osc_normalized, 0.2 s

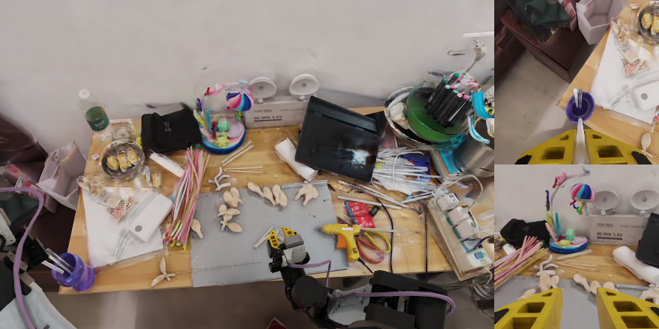R 259 -51 164, 98 22 0, 22 -98 0, 24. L 191 485 353, 50 35 -79, 58 -82 0, 6. Camera -49 50 1061, 50 -3 -87, -6 -100 0

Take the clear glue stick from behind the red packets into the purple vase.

[0.000, 0.004, 0.001, 0.000, 0.000, 0.000, 0.49, 0.003, 0.001, 0.001, 0.000, 0.000, 0.000, 1.00]
